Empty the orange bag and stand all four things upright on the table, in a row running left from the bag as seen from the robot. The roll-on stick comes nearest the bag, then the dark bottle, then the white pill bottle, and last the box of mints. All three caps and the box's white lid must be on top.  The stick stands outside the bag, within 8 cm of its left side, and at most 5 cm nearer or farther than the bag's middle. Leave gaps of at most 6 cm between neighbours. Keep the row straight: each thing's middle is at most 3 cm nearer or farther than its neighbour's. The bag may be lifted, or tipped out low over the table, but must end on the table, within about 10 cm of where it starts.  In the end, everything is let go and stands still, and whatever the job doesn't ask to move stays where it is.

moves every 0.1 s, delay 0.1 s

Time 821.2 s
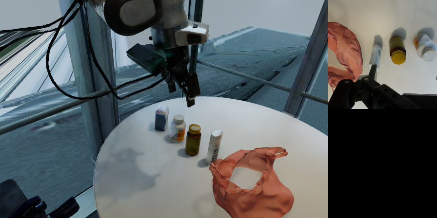C531 R516575389522597513449501586088e403471327

hold
hold
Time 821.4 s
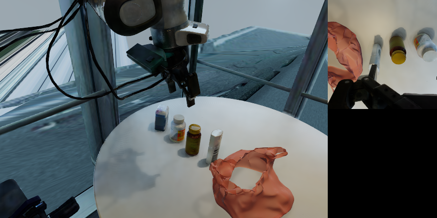C531 R516575389522597513449501586088e403471327

done
